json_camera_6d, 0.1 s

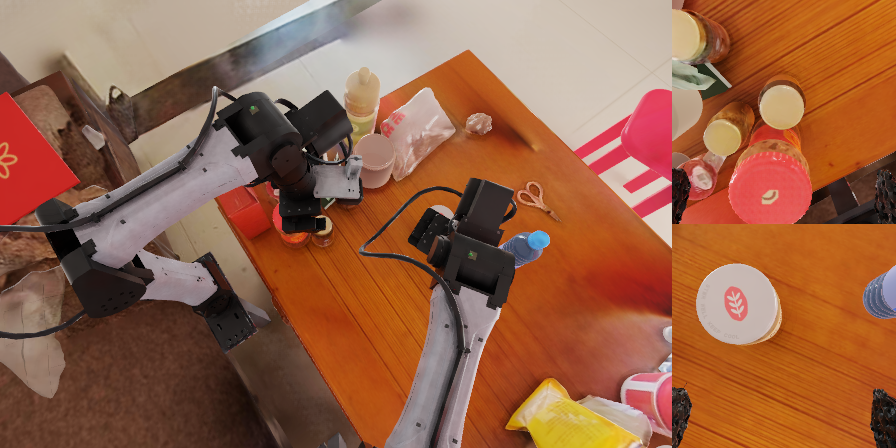R 204 33 646, 23 -5 97, 83 52 -17, 90. L -42 -33 646, 18 32 93, 4 94 -33, 91. Camera 796, 0 -33 -94
{"right": {"position": [0.204, 0.033, 0.646], "rotation": [0.502, -0.850, -0.159, 0.834, 0.524, -0.174], "gripper": 0.090}, "left": {"position": [-0.042, -0.033, 0.646], "rotation": [0.983, -0.100, -0.154, 0.044, 0.942, -0.334], "gripper": 0.091}}

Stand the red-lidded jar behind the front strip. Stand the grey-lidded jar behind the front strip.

{"right": {"position": [0.203, 0.009, 0.664], "rotation": [0.480, -0.860, -0.173, 0.843, 0.506, -0.180], "gripper": 0.089}, "left": {"position": [-0.081, -0.031, 0.655], "rotation": [0.995, -0.046, -0.093, 0.013, 0.946, -0.325], "gripper": 0.091}}
